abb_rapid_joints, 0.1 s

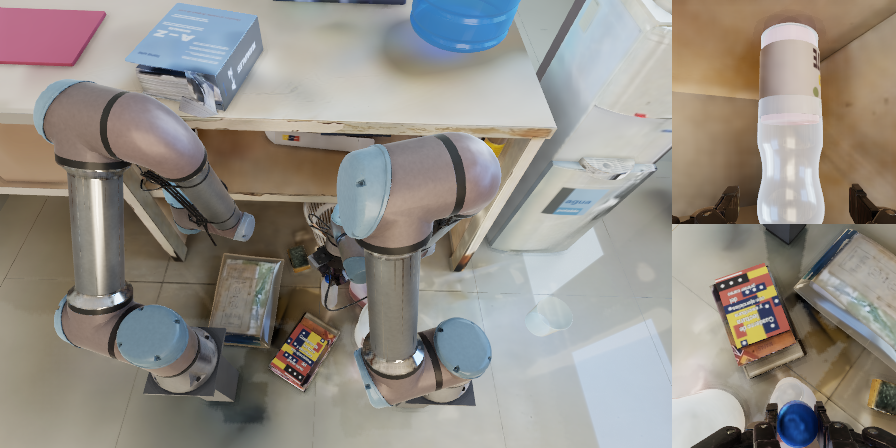R joints 107 -66 143 -163 -80 70, 272 -34 303, -11 14 -98, 79 62 0, 32. L joints 75 -53 132 -247 -51 -7, 611 455 574, 90 42 -15, -42 91 0, 87. Camera -198 -49 1362, 53 0 -85, 3 -100 2
T_ROB_R: MoveAbsJ [107.2,-66.4,143.3,-163.2,-80.0,69.7], vmax, fine, tool0;
T_ROB_R: g_MoveTo 31.7;
T_ROB_L: MoveAbsJ [75.2,-52.8,132.3,-247.4,-50.7,-7.0], vmax, fine, tool0;
T_ROB_L: g_MoveTo 87.2;

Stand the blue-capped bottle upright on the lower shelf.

T_ROB_R: MoveAbsJ [108.1,-69.9,143.1,-159.7,-79.9,70.6], vmax, fine, tool0;
T_ROB_R: g_MoveTo 0.3;
T_ROB_L: g_MoveTo 87.3;
